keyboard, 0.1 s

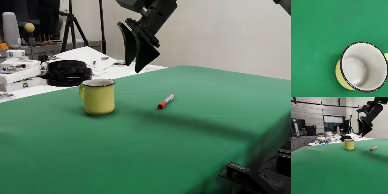R -32 120 737, -62 75 -21, -53 -20 83, 52. Camera 260, 0 27 96, 100 0 0

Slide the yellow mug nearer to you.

> r1 x1
